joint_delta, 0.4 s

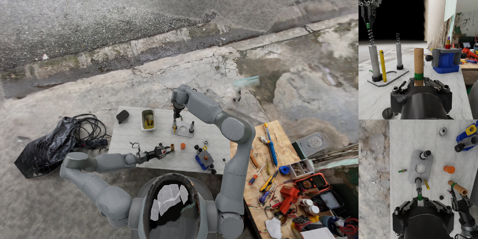R joints -125 -85 79 67 -112 32 55, 549 50 438, -1 16 -99, -100 -8 0, 14. L joints 2 -31 91 -96 -52 -40 3, 374 53 285, 41 -89 -21, -91 -42 1, 25. Camera 61 -6 1553, 39 2 -92, 8 -100 1

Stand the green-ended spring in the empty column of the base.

R486497498497499498489486 L500500500500500500500475
